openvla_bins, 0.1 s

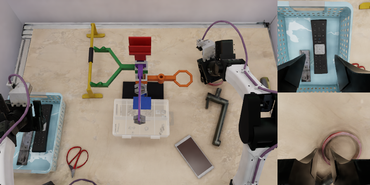R 279 -63 1074, -19 -7 98, 91 -38 15, 25. L -372 92 906, 4 -25 97, 100 2 -4, 64. Camera 983, -2 -40 -92

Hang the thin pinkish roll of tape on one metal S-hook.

128 129 130 127 129 128 64 128 128 128 128 128 128 183
